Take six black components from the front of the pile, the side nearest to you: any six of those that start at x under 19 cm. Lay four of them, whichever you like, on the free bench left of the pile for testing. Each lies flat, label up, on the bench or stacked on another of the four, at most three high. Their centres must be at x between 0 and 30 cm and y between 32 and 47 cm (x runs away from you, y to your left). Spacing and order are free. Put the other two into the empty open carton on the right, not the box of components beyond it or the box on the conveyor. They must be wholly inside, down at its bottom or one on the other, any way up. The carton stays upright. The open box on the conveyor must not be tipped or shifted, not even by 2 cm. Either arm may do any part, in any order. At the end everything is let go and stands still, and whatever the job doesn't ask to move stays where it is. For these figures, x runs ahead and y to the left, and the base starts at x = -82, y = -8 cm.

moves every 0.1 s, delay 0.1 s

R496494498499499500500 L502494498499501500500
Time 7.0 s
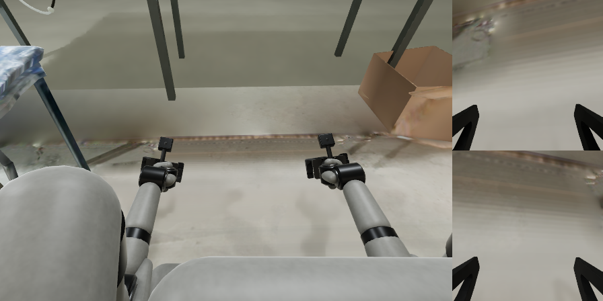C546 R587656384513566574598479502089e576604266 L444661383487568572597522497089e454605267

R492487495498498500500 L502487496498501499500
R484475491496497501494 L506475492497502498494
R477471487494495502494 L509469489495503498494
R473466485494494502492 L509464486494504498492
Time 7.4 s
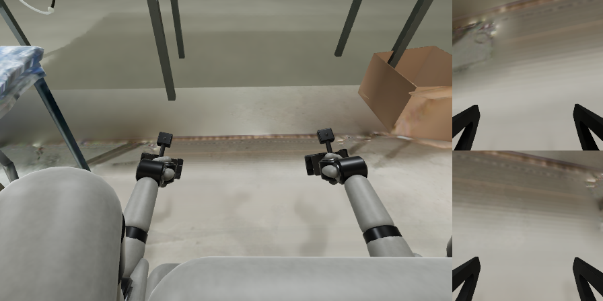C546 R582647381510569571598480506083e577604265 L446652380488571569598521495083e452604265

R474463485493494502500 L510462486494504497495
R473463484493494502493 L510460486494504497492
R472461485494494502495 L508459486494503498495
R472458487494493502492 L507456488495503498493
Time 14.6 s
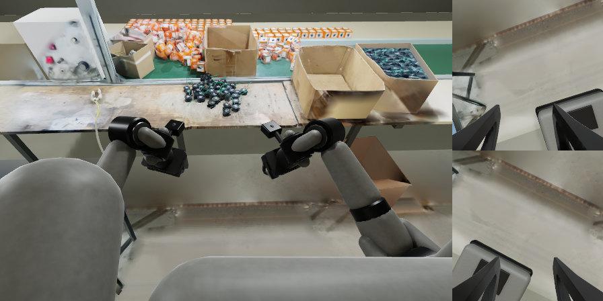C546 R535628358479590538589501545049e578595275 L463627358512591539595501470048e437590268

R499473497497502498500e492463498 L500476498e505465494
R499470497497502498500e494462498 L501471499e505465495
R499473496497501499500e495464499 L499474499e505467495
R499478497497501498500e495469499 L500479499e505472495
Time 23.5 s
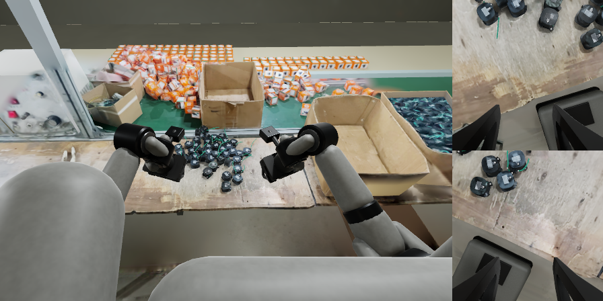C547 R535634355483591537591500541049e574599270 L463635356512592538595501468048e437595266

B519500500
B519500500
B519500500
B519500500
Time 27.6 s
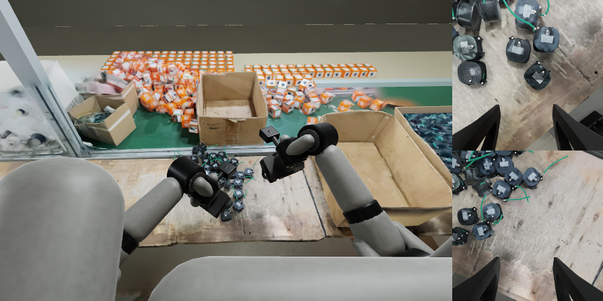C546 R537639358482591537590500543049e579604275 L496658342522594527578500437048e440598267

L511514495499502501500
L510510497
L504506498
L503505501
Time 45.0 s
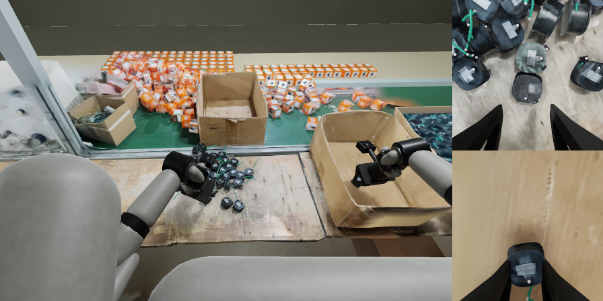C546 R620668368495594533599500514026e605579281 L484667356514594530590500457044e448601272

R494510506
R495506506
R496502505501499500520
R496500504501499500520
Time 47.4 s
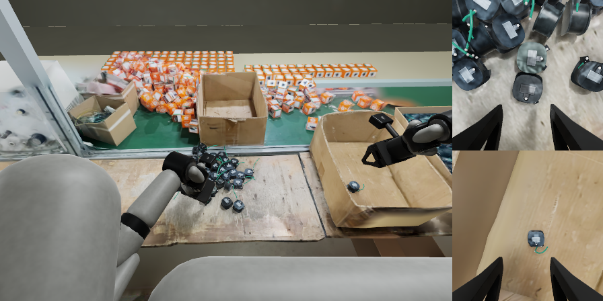C546 R614634366486590541595500531044e620563268 L484667357514594530590500457044e448601272

R498489500501498500500
R498491499
R498491499
R498491499
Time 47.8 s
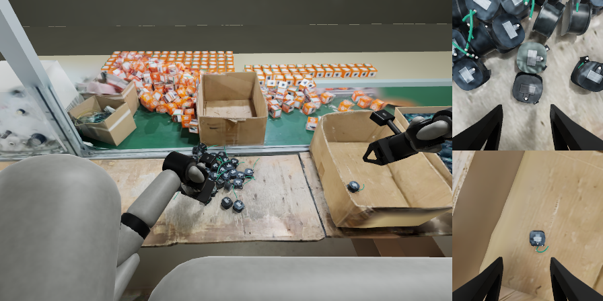C546 R613631366486590542594499533044e621561267 L484667357514594530590500457044e448601272

R498492498500499501500
R498494499
R500497500
hold
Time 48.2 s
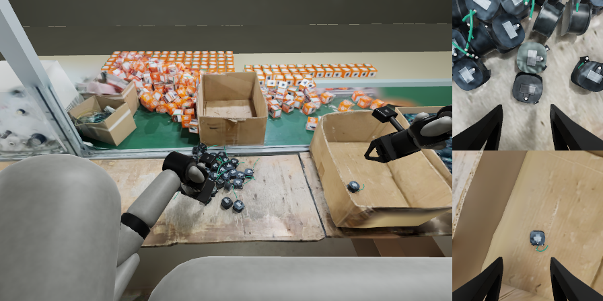C546 R613628366486590542594500533044e622560267 L484667357514594530590500457044e448601272

hold
hold
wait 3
L501505502
L503511504
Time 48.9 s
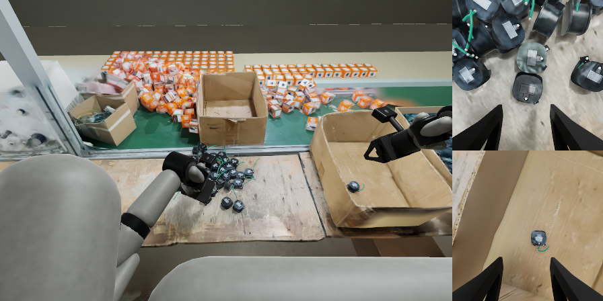C546 R613628366485590542594500534044e622560267 L484667357514594531590500457044e448601272

L503520506
L505523508
L504518507
L504511506
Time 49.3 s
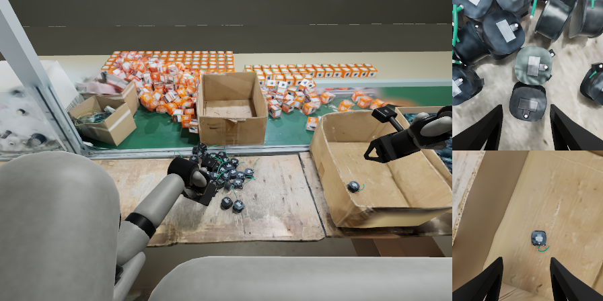C546 R613628366485590542594500534044e622560267 L485675359514594530591500458044e451601274

L503504504501501500465
L501500502501501500465
L500499501500501500477
L500500500500500500482
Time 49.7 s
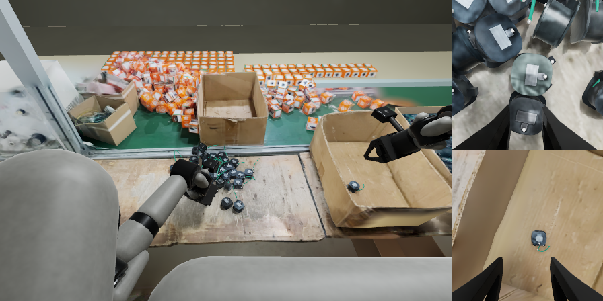C546 R613628366485590542594500534044e622560267 L486676360515594531590500457027e452601275

L500499501500500500482
L498500500500500501482
L498496500
L499491500
L499483501
L500479501
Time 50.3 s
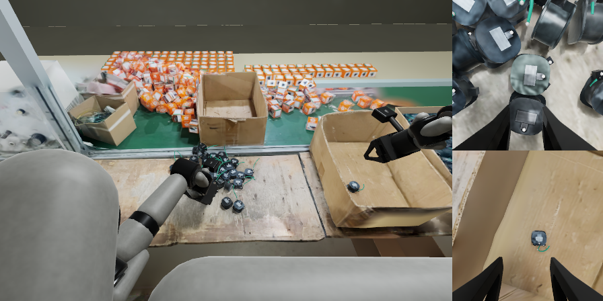C546 R613628366485590542594500534044e622560267 L487674359515594530590500457027e451601275

L498475501
L497473501
L498482500
L498493500
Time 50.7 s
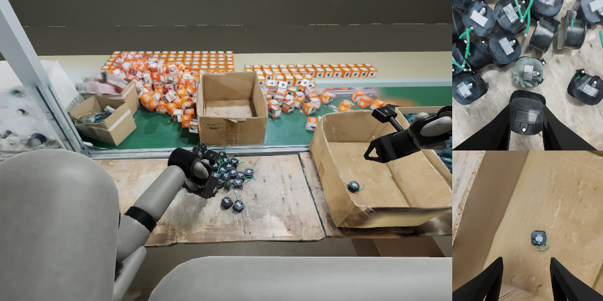C546 R613628366485590542594500534044e622560267 L487665360515594531590500457027e450601275

L498499499
L498499499
L498499499
L498499499
L498499499
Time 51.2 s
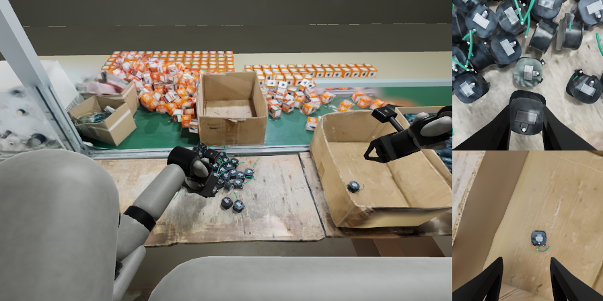C546 R613628366485590542594500534044e622560267 L487665360515594531590500457027e450601275

hold
hold
hold
R494499499 L494499500
R487499498 L488499500
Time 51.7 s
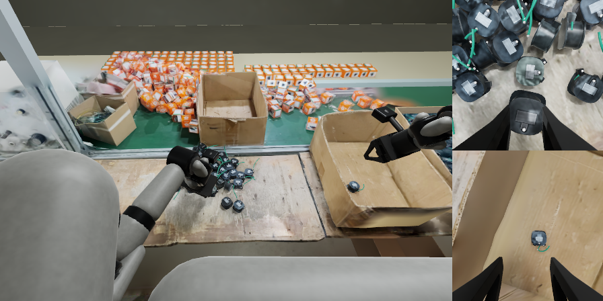C546 R612628365485590542594500534044e622560267 L486665360514594531590501457027e449600275

R475499497500499500500 L476499501
R468499496 L469499501
R462499496500498500500 L463497502501499499490
R462500496499497500500 L464497502501498500490
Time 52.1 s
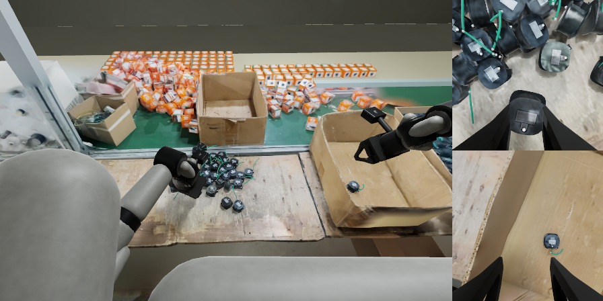C546 R603628364484590542594500535044e621562267 L476665360514594530591500458027e444598274

R463499497499497499500 L466498501501498500490
R462499497499497500500 L467500499500498499490
R461496498500496500500 L464500499
R462498497500495499500 L464501499499498499490
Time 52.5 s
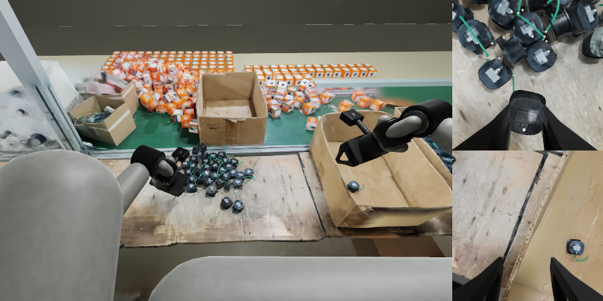C546 R587629362483591539592500539044e618568269 L460664361513594532592501461027e436593271

R461500496500495499500 L463502498499497500490
R462501497500495500500 L463501499500497500490
R463503496499495500500 L464501500500497499490
R464504496499495499500e483519510 L463503498499497499490
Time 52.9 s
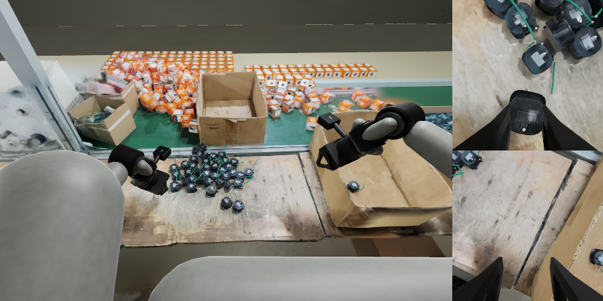C546 R572631360481591536589501545044e613574273 L446663361512594533593501464027e431589270

R465506497500494498500e482519509 L463502498
R464508496500494499500 L464500499500498500490
R465513492499495499500 L462499500
R468512494499495499500 L462499501500498500490
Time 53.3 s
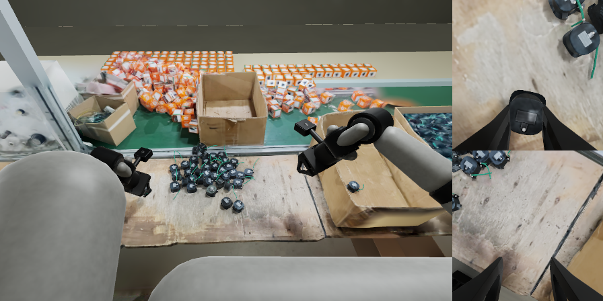C546 R558635358479592533585500552044e607581276 L432664361512594532595500467027e427585269

R469515494499495499500 L462501501
R471516494499496499500 L461501501
R471514495500496499500 L465509501
R470516494500496499500 L468517501
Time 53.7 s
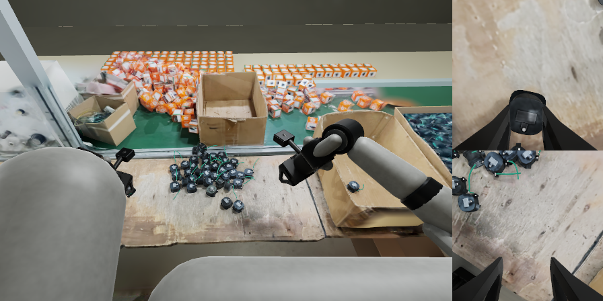C546 R546642354478593529581501558044e600586278 L417666361511594533595500469027e425582271

R471516495500496499500e478518502 L482523500
R470515496501497499500e476520501 L499525500
R467518491499497500500 L506519501
R467520490 L504513501
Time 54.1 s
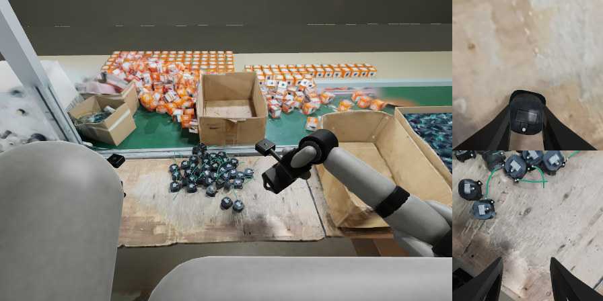C546 R536648352478593528579500562044e594591279 L411673361510594533595501470027e427583273

R471519494500499499500 L504506502500501500518
R470519495 L504503501500501500518
R471521496e472518495 L503501500500501500516
R473523497e471518493 L502501500
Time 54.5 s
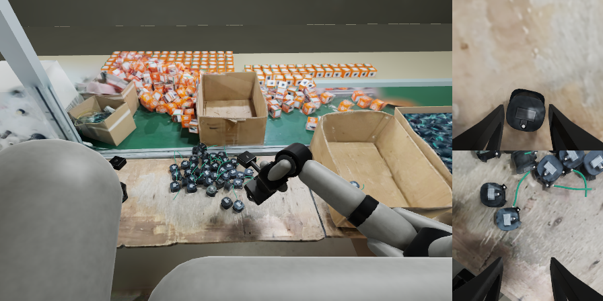C546 R523657350479594528577498563044e584597279 L411675361510594533595500470043e429584274

R476524496 L501497498
R483522500 L501493497
R491512502 L501485495
R496502502 L498483491
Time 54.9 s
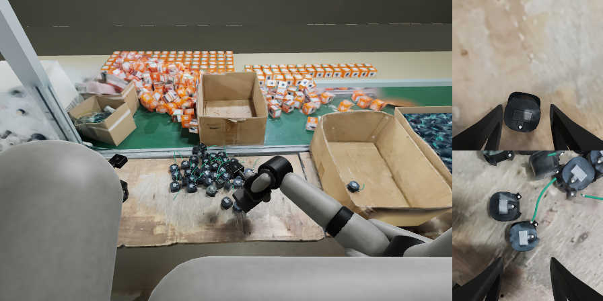C546 R517667348479594526578500563044e577601278 L412672361511594533595500468043e427583273

R498497502e494505495 L498484491
R499497502e494506494 L499486494
R498498499 L501490496
L503492497
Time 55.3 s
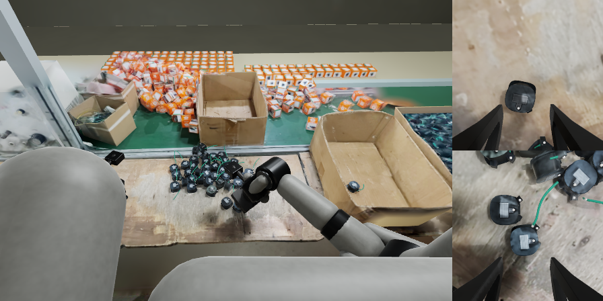C546 R516666349478594527577500563044e576602277 L413667360511594533595500468043e424581270

R500499501 L502493497
R501498502 L501493497
R500498501 L501493497
L501493498
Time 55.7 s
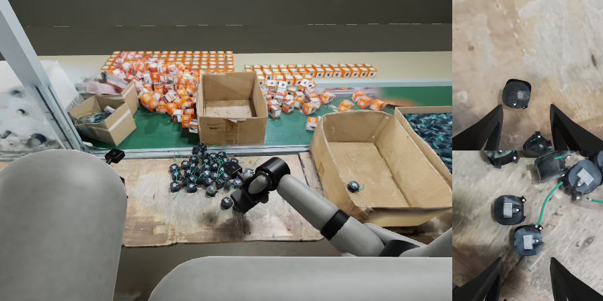C546 R516666349478594527577500563044e575602277 L414664359511594533595500468043e422580268

Re495504495 L501495499
Re495504495 L500498498
R498500498 L500500498
hold
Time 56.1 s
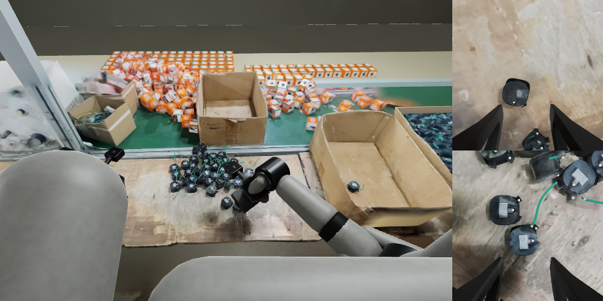C546 R516666349478594527578500563044e574603276 L414662359511594533595500468043e422579268

hold
hold
R499503501
R498507502
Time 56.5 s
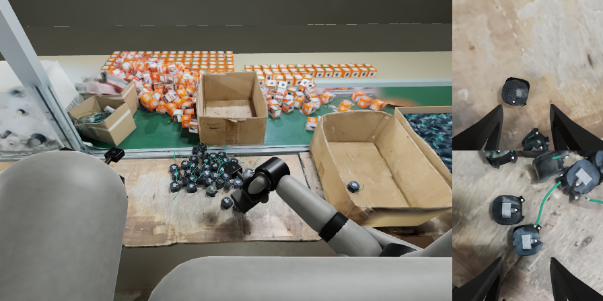C546 R516666349478594527577500563044e574603276 L414663359511594533595500469043e422579268

R496514504
R495519506
R494517506
R494512506
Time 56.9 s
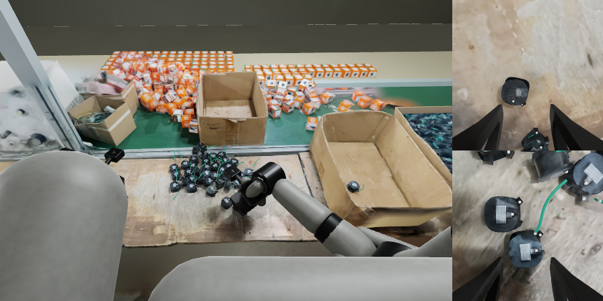C546 R515674350479594526578500563044e572603277 L414663359511594533595500469043e422579267

R495506506
R497504505
R498501503500499500465
R499499502500499500465
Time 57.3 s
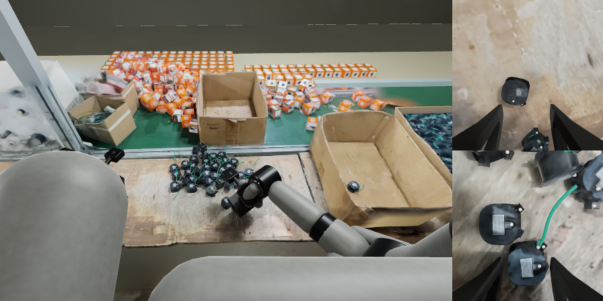C546 R514676351478594526578500563032e570603278 L414663359511594533595500469043e422579267

R499498502501499500477e497501498
R499499501501500500483e497502497
R497499500500500501483
R498499500500500501483
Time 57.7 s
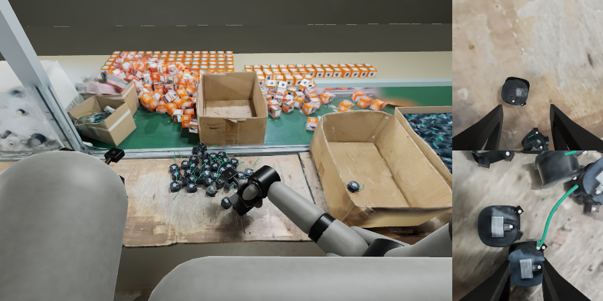C546 R514676351478594527577500564027e570603278 L414663359511594533595500469043e422579267

R500494501
R501490501
R501484501
R503481500
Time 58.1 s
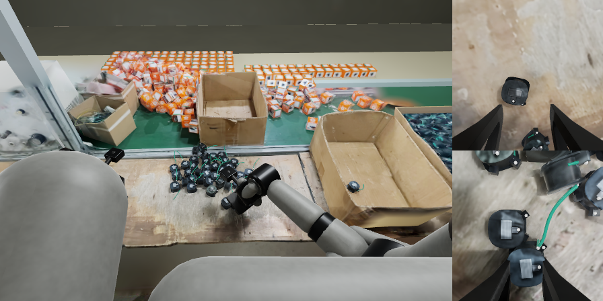C546 R512673351476594526577501564027e570603278 L414663359511594533595500469043e422579267

R504477502
R503474502
R503483502
R503493502
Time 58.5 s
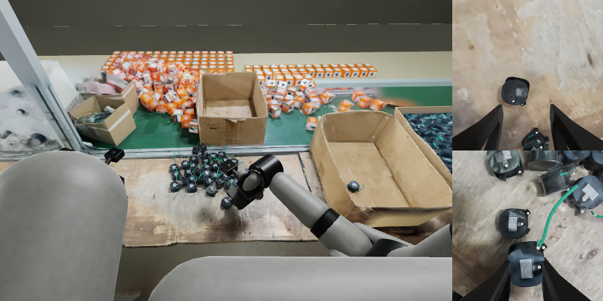C546 R512664351476593527577501564027e571603278 L414663359511594533595500469043e422579267

R504500501
R504501500
R502500500
hold
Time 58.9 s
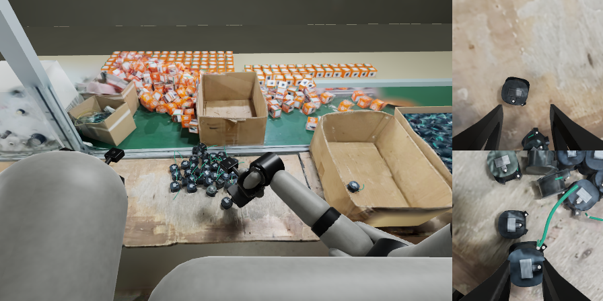C546 R513664351477593527577501564027e571603278 L414663359511594533595500469043e422579267

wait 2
R506496501 L504499500
R511492501 L508499499
R521485502 L516499499500501500500
R526478503 L520499498
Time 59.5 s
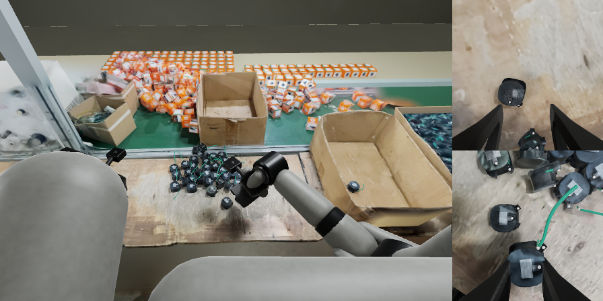C546 R518662351478594527577500564027e575602278 L417662358510594533595501468043e422580267

R522481504 L518500498
R522482503 L517501498500502499500
R524481501 L518501498
R529477503 L522500498500502499500
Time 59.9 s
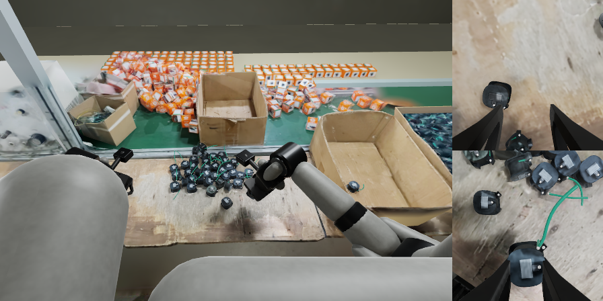C546 R527655352477594527577500564027e582600277 L422661358510594533594501467043e422581266

R520484503 L515501498
R518484501 L516501498499502499500
R522481500e524482503 L519501498499503499500
R530476503e529476504 L524501499500504499500
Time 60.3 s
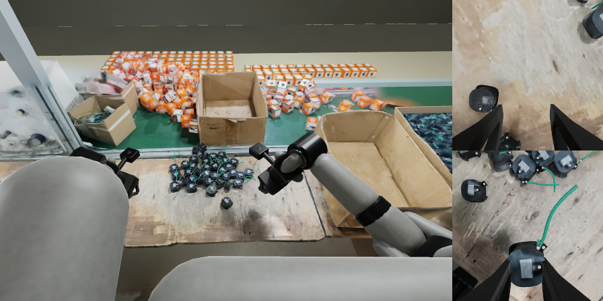C546 R536649352476594525577502564027e590596277 L428662357511594532593501464043e423582265

R523483507 L515500500
R519483505 L518500498500503500500
R520481502 L524501497499504500500
R519484502 L523502497499504499500
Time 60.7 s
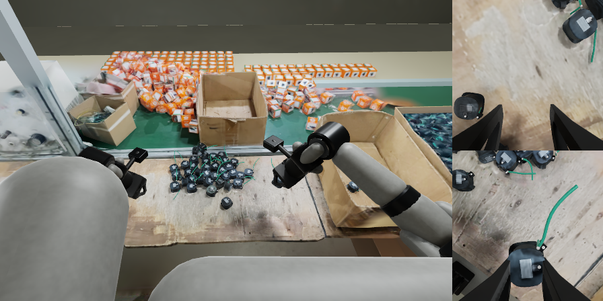C546 R546642354477594526577501564027e598589277 L435661356513594532592501460043e423583265

R522484504e520476502 L522500499500504499500
R522482501e523471501 L525498499501505500500
R534479505501501499490 L532499499500507500500
R536479507501503499490 L532499498500507500500
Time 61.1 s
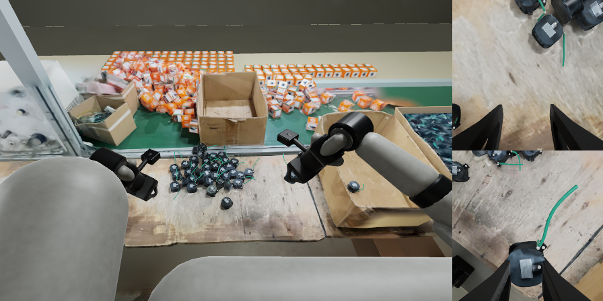C546 R555637354478594526578501563027e606582276 L443662355515594530590500455043e424584266

R530484502500504500490 L530497500501507500500
R530487501500504501490 L530496502501508501500
R532490500499506501490e517477492 L530498500500508501500
R533493499499507501490e516476492 L531496501501507500500
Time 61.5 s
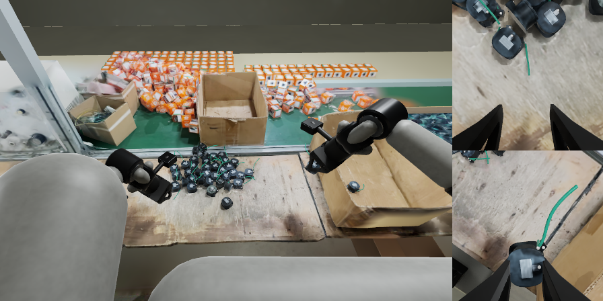C546 R569630356479594528582501557027e613574273 L456662353518594527584499446043e426585267

R538492504500509499490 L530495502502507500500
R539493505501510499490 L530497501501507500500
R536499501500510500490 L530497500501507500500
R535503498499510501490 L531496501501507500500
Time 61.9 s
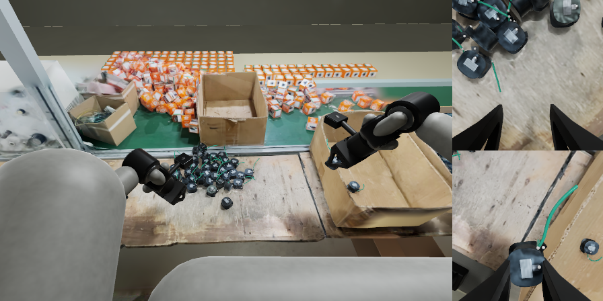C546 R585627358484594531589500546027e617569270 L468662352521594526579499438043e428586270

R535503500499511501490e508489493 L531496501501506500500
R536501501500511500490e507488494 L531496502501506500500
R537500502500511499490 L531495502501505500500
R537499503500511500490 L531496501501505500500
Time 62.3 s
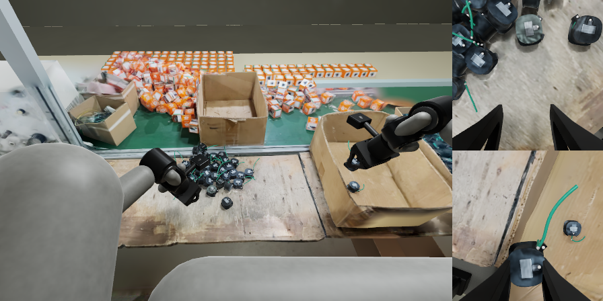C546 R599628358489594533595500532027e620566267 L479661351523594524574499432043e432588273

R536504502500511501490 L530497501501504500500
R535506501500510501490 L531498501501503500500
R533512501499509501490 L531499502
R531515502500508501490 L530501501501502501500
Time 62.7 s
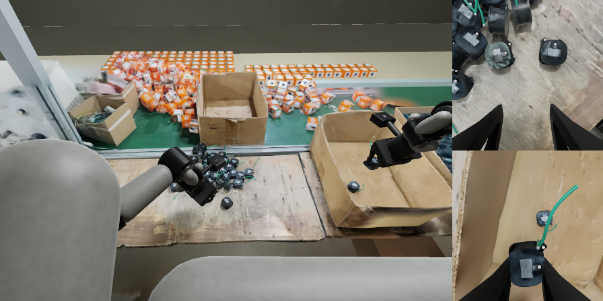C546 R614630358494594533598500518027e620566266 L491660351525594524571499429043e437590275

R527520503500507500490 L528506502
R521525503500506501490 L527509503
R514532502500505501490 L520512505
R509532504501503501490 L515514505
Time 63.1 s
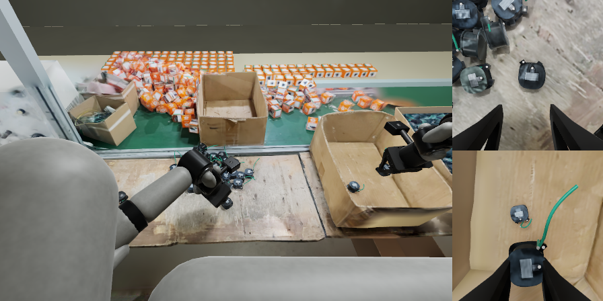C546 R626640358499594534600499508027e619568267 L501664351524594523570500429043e443594278

R502534504 L506509504
R500535504 L503502503
R497535505 L502498503
R496534505 L503498503
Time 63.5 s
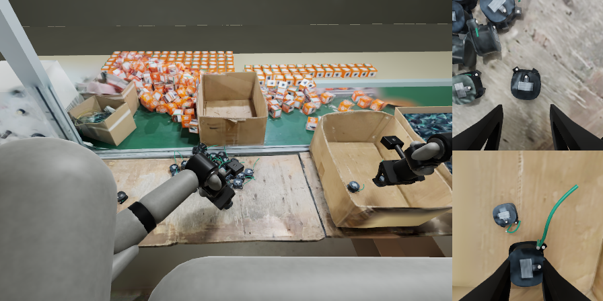C546 R628653359499594534600499506027e616573269 L502667351524594523570500429043e446595278

R495534505 L503498503
R495534505 L502498502
R495527504 L502499501
R494520504
